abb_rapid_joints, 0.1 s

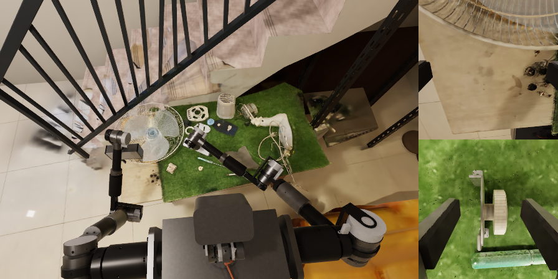R joints 150 -113 -136 -46 8 98 77, 537 33 46, 33 -19 -93, -50 -87 0, 42. L joints -111 -88 104 -111 -9 131 -16, 470 407 114, 0 0 -100, -4 -100 0, 82. Camera -5 19 1209, 46 -2 -89, -8 -100 -2
T_ROB_R: MoveAbsJ [149.9,-113.5,-136.4,-46.2,7.8,98.2,76.5], vmax, fine, tool0;
T_ROB_R: g_MoveTo 42.5;
T_ROB_L: MoveAbsJ [-111.3,-88.0,103.7,-111.1,-9.4,131.0,-16.1], vmax, fine, tool0;
T_ROB_L: g_MoveTo 82.0;

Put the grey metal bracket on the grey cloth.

T_ROB_R: MoveAbsJ [149.4,-113.5,-136.8,-45.1,7.7,96.9,76.7], vmax, fine, tool0;
T_ROB_R: g_MoveTo 41.6;
T_ROB_L: MoveAbsJ [-111.1,-87.8,103.6,-111.2,-9.4,130.9,-15.9], vmax, fine, tool0;
